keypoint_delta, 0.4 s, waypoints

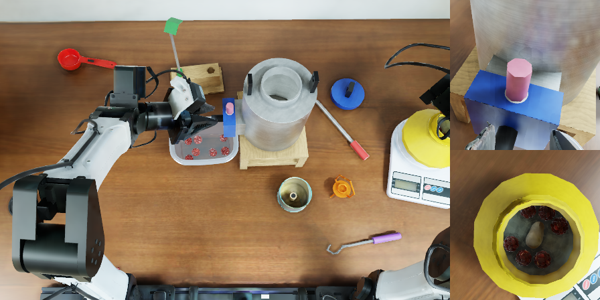R 462 700 329, 32 91 27, 62 2 -79, 94. L -41 734 349, 88 43 22, 30 -12 -95, 33. Camera 898, -1 94 35, 100 1 0

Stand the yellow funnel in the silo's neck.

R504509500503504497503499486 L496483499503493500501489509
